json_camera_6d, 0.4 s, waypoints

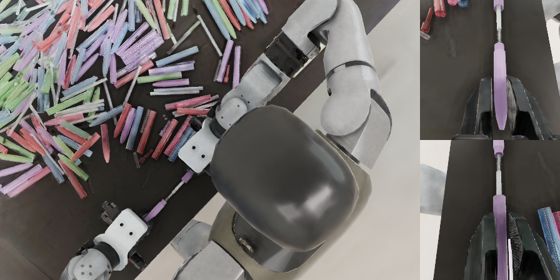R -30 53 1046, -48 63 61, -74 -67 11, 10. L -105 134 1037, 52 -44 73, 74 67 -12, 10. Camera 1057, 0 -16 -99
{"right": {"position": [-0.030, 0.053, 1.046], "rotation": [-0.475, 0.394, -0.787, -0.736, -0.668, 0.110], "gripper": 0.010}, "left": {"position": [-0.105, 0.134, 1.037], "rotation": [0.430, -0.600, -0.675, 0.737, 0.665, -0.121], "gripper": 0.010}}

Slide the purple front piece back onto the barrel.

{"right": {"position": [-0.030, 0.053, 1.046], "rotation": [-0.476, 0.392, -0.787, -0.735, -0.669, 0.111], "gripper": 0.003}, "left": {"position": [-0.100, 0.129, 1.038], "rotation": [0.431, -0.605, -0.669, 0.739, 0.663, -0.123], "gripper": 0.003}}
